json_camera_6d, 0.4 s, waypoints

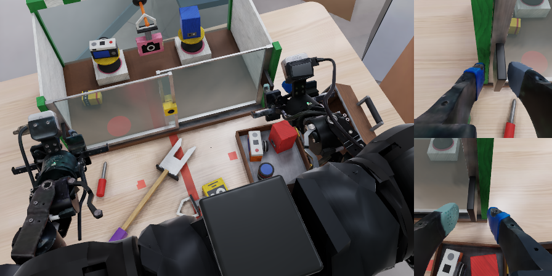R 140 -104 775, -26 -49 83, 96 -25 15, 33. L -278 -3 741, -26 -49 83, 96 -25 15, 22. Camera 787, 0 -48 -88
{"right": {"position": [0.140, -0.104, 0.775], "rotation": [-0.137, -0.835, -0.534, 0.955, -0.254, 0.152], "gripper": 0.033}, "left": {"position": [-0.278, -0.003, 0.741], "rotation": [-0.140, -0.832, -0.537, 0.956, -0.255, 0.145], "gripper": 0.022}}

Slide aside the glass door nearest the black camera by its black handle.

{"right": {"position": [0.137, -0.094, 0.720], "rotation": [-0.154, -0.778, -0.609, 0.910, -0.352, 0.220], "gripper": 0.034}, "left": {"position": [-0.276, -0.004, 0.741], "rotation": [-0.134, -0.835, -0.533, 0.959, -0.245, 0.142], "gripper": 0.000}}
